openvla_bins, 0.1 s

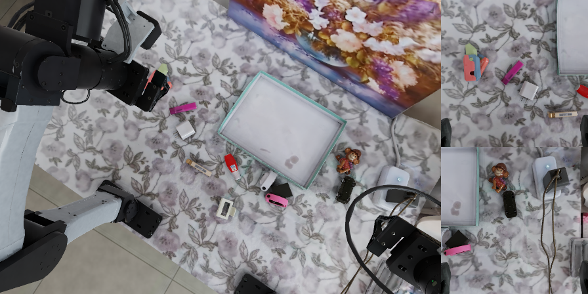R 309 150 432, 24 -21 95, 84 53 -9, 98. L -146 -135 493, 27 -19 94, 84 53 -13, 98. Camera 769, -1 -19 -98

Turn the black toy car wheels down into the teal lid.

129 126 136 125 126 127 156 128 128 128 128 128 128 255
